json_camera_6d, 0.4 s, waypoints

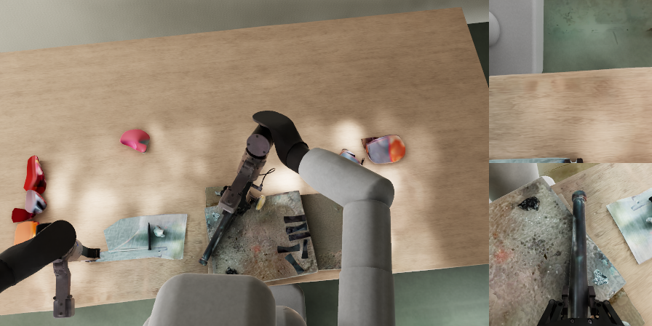R -37 132 1215, -32 76 57, -89 -45 10, 24. L -421 260 1220, 2 35 94, -100 9 -2, 9. Camera 1239, -2 -35 -94
{"right": {"position": [-0.037, 0.132, 1.215], "rotation": [-0.330, 0.471, -0.818, -0.887, -0.452, 0.098], "gripper": 0.024}, "left": {"position": [-0.421, 0.260, 1.220], "rotation": [0.088, 0.934, -0.347, -0.996, 0.088, -0.016], "gripper": 0.009}}

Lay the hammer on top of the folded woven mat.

{"right": {"position": [-0.037, 0.122, 1.186], "rotation": [-0.332, 0.471, -0.817, -0.884, -0.457, 0.096], "gripper": 0.000}, "left": {"position": [-0.421, 0.259, 1.219], "rotation": [0.084, 0.934, -0.348, -0.996, 0.084, -0.016], "gripper": 0.000}}
